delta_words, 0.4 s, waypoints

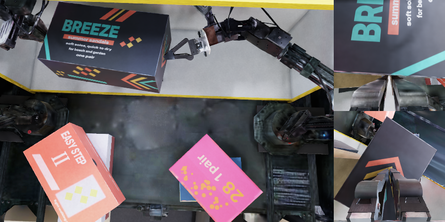R 4 612 279, -95 21 -23, -9 -88 -46, 0. L -315 619 326, 58 80 -15, -14 -8 -99, 0. Camera 989, 0 98 20, 100 0 0

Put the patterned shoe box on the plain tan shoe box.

R left 19 down 10 away 51 tipnear 2 ccw 1 tipleft 1 L right 10 up 11 away 24 tipaway 1 cw 1 tipright 5
